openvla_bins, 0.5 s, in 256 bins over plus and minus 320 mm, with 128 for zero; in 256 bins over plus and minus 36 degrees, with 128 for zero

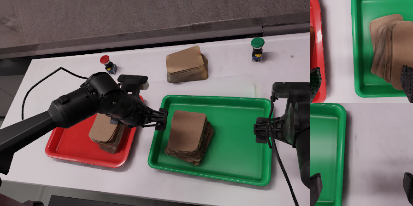R 302 61 564, 36 14 92, 93 1 -36, 100. L -23 50 692, 35 32 88, 92 8 -39, 99. Camera 716, -31 -48 -82

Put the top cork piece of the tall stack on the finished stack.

128 128 128 128 128 128 255 83 128 153 126 124 126 255
